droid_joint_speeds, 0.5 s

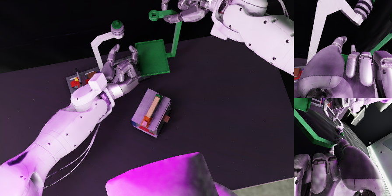R joints 117 -41 -29 74 -34 7 1, 611 -112 362, 5 72 -70, -99 12 5, 14, tips -46 -82 197, -44 -103 196, -28 -77 98, -6 -78 91, 12 -85 82. L joints 72 -32 -2 73 108 -1 -20, 607 14 222, 88 -28 38, -20 -95 -25, 30, tips -47 77 196, -47 116 196, -26 79 99, -6 81 93, 13 87 83. Camera 172 34 1059, 29 -6 -96, -21 -98 0

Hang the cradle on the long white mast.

[-0.12, 0.58, 0.11, -0.71, 0.01, 0.40, 0.29, 1.00, 0.000, 0.000, 0.000, 0.000, 0.000, 0.000, 0.000, 0.000, 0.000, 0.000, 0.000, 0.000, 0.000, 0.000, 0.000, 0.00, 0.00, 0.00, 0.00, 0.00, 0.00, 0.00, 0.66, 0.000, 0.000, 0.000, 0.000, 0.000, 0.000, 0.000, 0.000, 0.000, 0.000, 0.000, 0.000, 0.000, 0.000, 0.000]
